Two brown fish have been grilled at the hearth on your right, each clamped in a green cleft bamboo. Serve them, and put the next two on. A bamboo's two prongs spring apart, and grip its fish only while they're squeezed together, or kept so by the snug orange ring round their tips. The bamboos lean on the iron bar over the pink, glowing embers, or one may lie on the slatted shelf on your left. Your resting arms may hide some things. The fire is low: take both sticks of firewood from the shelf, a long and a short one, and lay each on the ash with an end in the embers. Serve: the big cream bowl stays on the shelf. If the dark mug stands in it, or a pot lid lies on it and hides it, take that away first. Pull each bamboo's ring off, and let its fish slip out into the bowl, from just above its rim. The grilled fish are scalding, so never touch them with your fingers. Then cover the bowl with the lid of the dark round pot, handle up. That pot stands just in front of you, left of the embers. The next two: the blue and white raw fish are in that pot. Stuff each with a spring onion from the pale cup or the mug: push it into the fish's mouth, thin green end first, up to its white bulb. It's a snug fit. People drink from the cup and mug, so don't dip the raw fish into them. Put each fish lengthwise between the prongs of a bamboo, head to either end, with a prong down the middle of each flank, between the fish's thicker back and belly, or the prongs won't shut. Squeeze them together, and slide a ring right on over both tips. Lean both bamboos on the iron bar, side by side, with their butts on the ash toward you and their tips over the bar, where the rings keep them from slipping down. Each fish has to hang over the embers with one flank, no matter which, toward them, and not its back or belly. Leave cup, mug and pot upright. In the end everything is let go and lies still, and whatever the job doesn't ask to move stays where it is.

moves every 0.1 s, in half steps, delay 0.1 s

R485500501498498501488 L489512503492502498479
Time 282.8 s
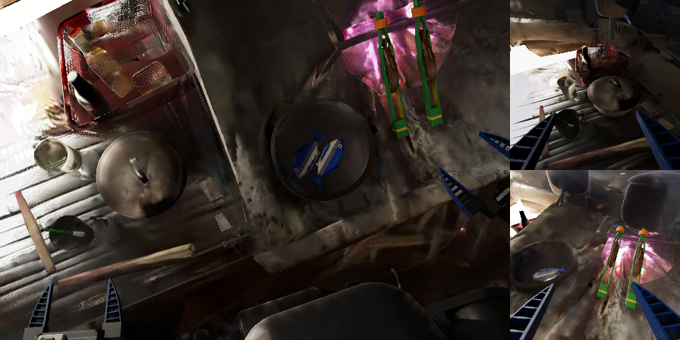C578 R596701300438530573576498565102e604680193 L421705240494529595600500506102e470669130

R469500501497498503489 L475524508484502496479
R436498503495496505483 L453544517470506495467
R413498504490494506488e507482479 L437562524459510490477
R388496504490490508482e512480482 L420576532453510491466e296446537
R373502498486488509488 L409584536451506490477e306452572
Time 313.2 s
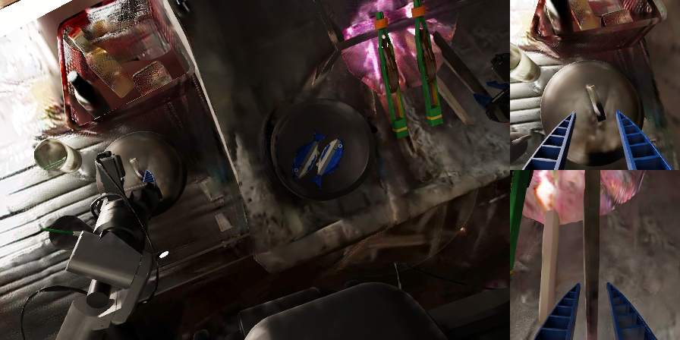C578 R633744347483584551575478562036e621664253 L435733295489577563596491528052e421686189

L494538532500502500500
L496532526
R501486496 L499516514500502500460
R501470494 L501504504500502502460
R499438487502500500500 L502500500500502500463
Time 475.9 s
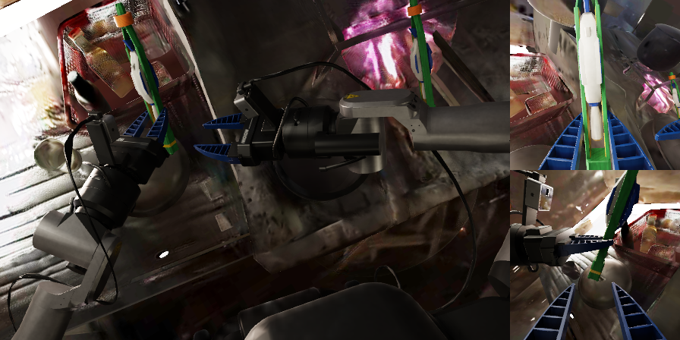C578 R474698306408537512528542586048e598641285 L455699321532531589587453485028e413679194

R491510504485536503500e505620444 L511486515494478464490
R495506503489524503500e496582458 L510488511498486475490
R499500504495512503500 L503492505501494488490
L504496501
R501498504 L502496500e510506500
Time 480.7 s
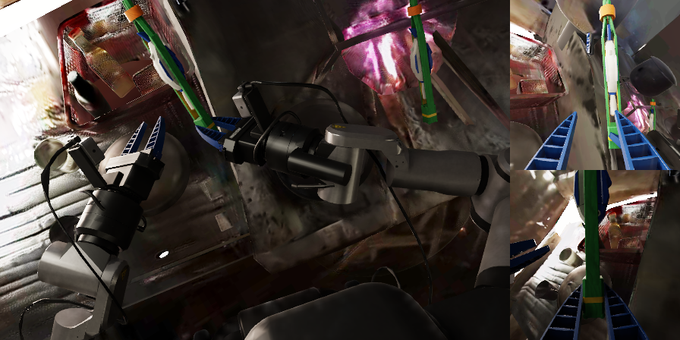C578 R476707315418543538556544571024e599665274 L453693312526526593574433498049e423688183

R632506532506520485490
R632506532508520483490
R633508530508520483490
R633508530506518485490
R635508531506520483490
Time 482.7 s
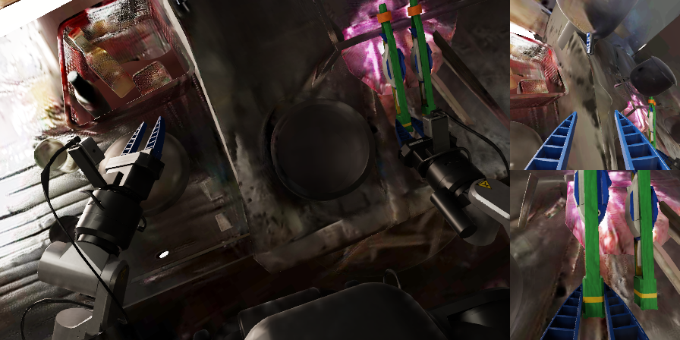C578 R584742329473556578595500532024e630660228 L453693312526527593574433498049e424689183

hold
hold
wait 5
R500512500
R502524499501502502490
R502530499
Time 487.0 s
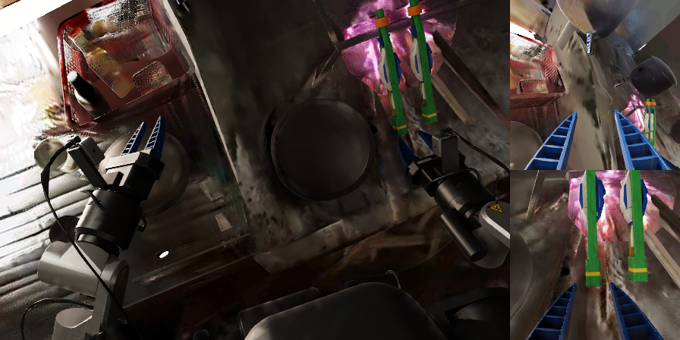C578 R587741319473555579595500532044e631659216 L453693312526527593574433498049e424689183

hold
hold
hold
hold
hold
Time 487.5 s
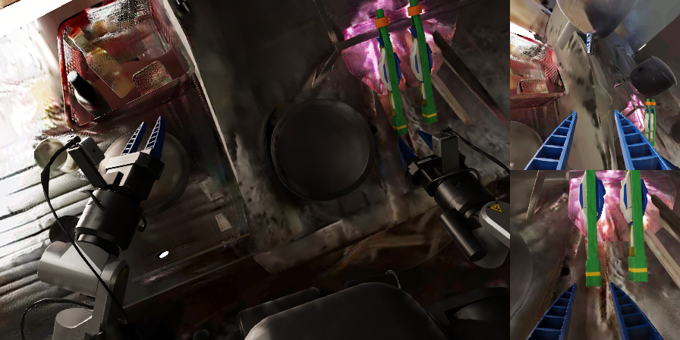C578 R587741319473555579595500532044e631659216 L453693312526527593574433498049e424689183

done
